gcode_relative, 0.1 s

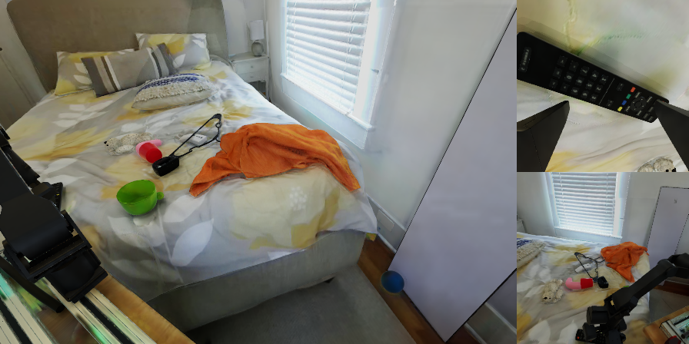R 503 -99 69, 26 -16 -95, 96 -1 27, 86. Camera -428 26 535, 47 -66 -58, -84 -53 -8

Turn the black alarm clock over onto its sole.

G91 G1 X-0.5 Y-6.0 Z0.6 A-0.5 B0.0 C0.1 S86.0
